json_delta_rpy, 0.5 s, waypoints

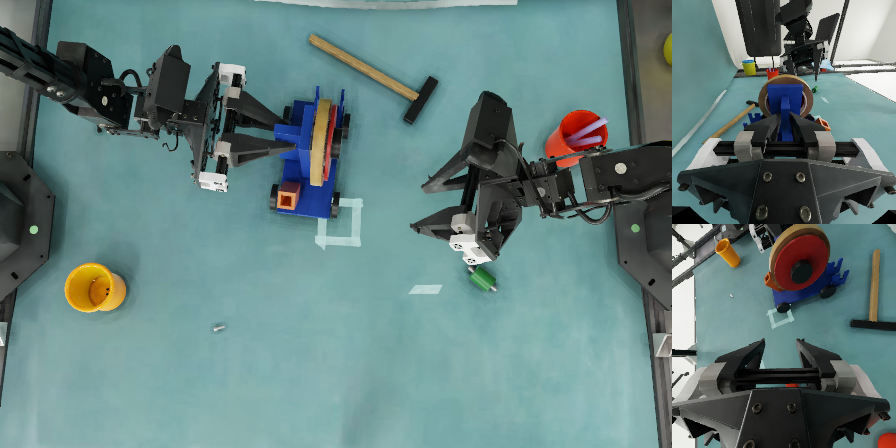R 18 -110 87, 1 73 -68, 91 -29 -30, 52. L 105 65 87, -12 -99 -11, -99 12 0, 12. Camera -151 8 782, 21 -1 -98, 1 -100 1

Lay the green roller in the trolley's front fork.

{"right": {"position": {"x": -65.4, "y": -66.4, "z": -8.9}, "rotation": {"roll": -21.4, "pitch": -3.6, "yaw": -14.0}, "grip": 0.74}, "left": {"position": {"x": 0.3, "y": -0.1, "z": 0.0}, "grip": 0.00}}
